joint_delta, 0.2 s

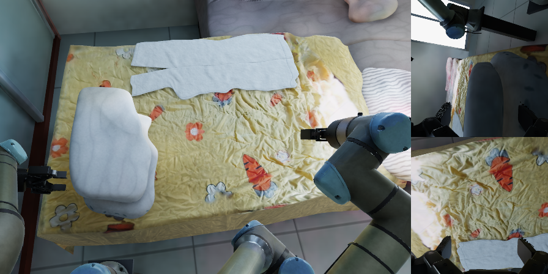R joints 44 -127 110 -94 -71 -41, 369 -369 414, 46 -1 -89, 2 100 0, 88. L joints 125 -82 113 -69 -143 52, 310 423 207, 7 -93 -36, -16 35 -92, 88. Camera -4 -6 1125, 46 -4 -89, -3 -100 3

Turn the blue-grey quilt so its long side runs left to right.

L484492524475486487500
